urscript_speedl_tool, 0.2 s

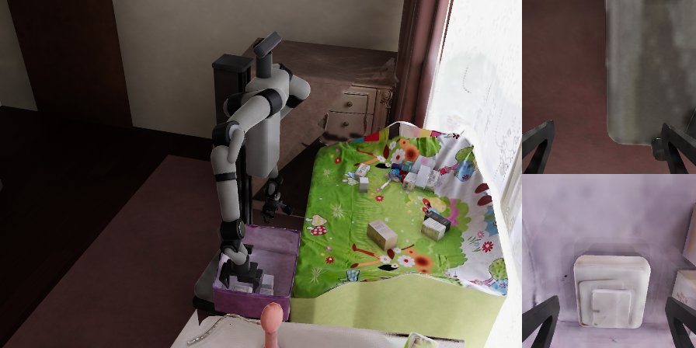R -64 1236 1147, 0 100 1, 98 0 -18, 85. L 46 1611 1970, -9 99 8, -39 4 -92, 89. Base. Camera 1175, 0 56 83, 100 0 0

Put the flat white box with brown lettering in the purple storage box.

speedl(in_tool([-0.006, 0.010, -0.250, 0.00, -0.02, 0.00]), a=5) # right
rq_move(12) # right
speedl(in_tool([0.000, 0.000, 0.000, 0.00, 0.00, 0.00]), a=5) # left
rq_move(2) # left
set_base([0.000, 0.000, 0.00])
